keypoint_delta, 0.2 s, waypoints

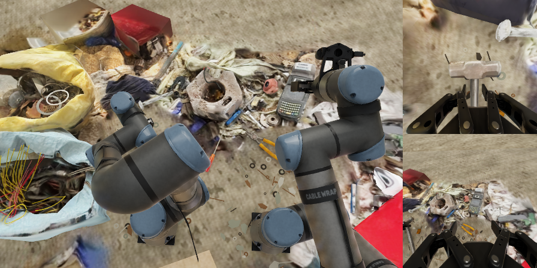R 306 791 461, 3 88 48, 100 0 -7, 88. L -280 1189 473, 0 100 1, 88 0 48, 44. Camera 1211, -2 93 38, 100 2 0

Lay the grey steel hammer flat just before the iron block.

L500505500496500497504500502
